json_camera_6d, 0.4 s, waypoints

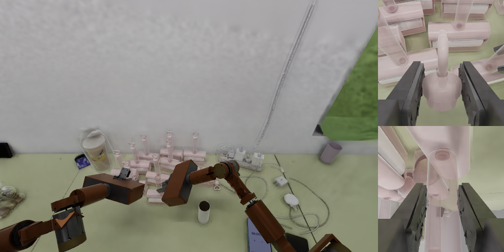R -109 243 711, -73 38 56, -27 60 -75, 18. L -204 202 655, 21 14 97, 96 16 -23, 21. Base. Camera 733, -1 -78 -62
{"right": {"position": [-0.109, 0.243, 0.711], "rotation": [0.623, 0.706, 0.338, -0.271, 0.600, -0.753], "gripper": 0.018}, "left": {"position": [-0.204, 0.202, 0.655], "rotation": [0.189, -0.977, 0.099, 0.959, 0.162, -0.231], "gripper": 0.021}, "base": [0.000, 0.000, 0.000]}

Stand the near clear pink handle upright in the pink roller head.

{"right": {"position": [-0.109, 0.243, 0.711], "rotation": [0.623, 0.706, 0.338, -0.271, 0.600, -0.753], "gripper": 0.014}, "left": {"position": [-0.165, 0.140, 0.668], "rotation": [0.082, -0.958, -0.274, 0.936, 0.168, -0.308], "gripper": 0.017}, "base": [-0.001, 0.000, 0.001]}
